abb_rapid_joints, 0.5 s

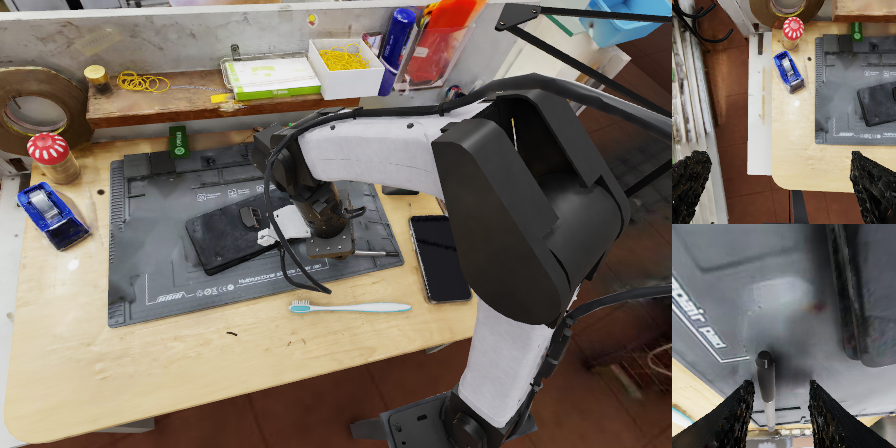R joints 26 114 72 -59 16 -49, 294 -150 20, -5 -33 -94, 97 -23 3, 38. L joints 12 76 100 -84 5 11, 274 285 327, 50 2 -87, -1 -100 -2, 94. Camera 53 2 565, 45 -25 -86, -27 -95 13
T_ROB_R: MoveAbsJ [25.7,113.7,72.4,-59.4,15.9,-49.4], vmax, fine, tool0;
T_ROB_R: g_MoveTo 38.0;
T_ROB_L: MoveAbsJ [12.1,76.1,100.0,-84.0,5.2,10.9], vmax, fine, tool0;
T_ROB_L: g_MoveTo 94.0;

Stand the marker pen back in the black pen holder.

T_ROB_R: MoveAbsJ [25.6,114.2,72.6,-60.1,14.3,-49.9], vmax, fine, tool0;
T_ROB_R: g_MoveTo 37.9;
